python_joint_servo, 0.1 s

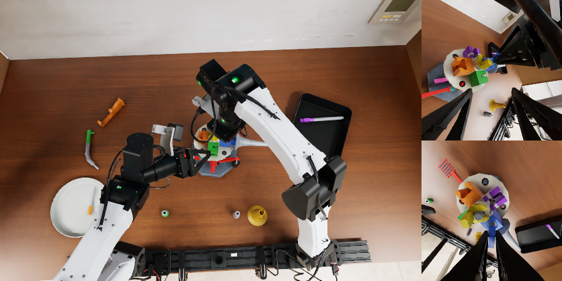R joints 34 119 123 -93 0 -11, 323 -29 207, 2 2 -100, 71 -70 0, 14. L joints -17 62 37 -8 39 -30, 267 49 210, 41 -81 -42, -38 -58 72, 64. Camera 30 31 903, 37 -2 -93, -5 -100 0
right.servo_j([0.596, 2.076, 2.150, -1.630, -0.002, -0.189])
right.gripper.move(0.014)
left.servo_j([-0.303, 1.086, 0.647, -0.139, 0.681, -0.518])
left.gripper.move(0.064)

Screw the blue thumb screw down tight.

right.servo_j([0.590, 2.081, 2.140, -1.629, -0.007, 0.251])
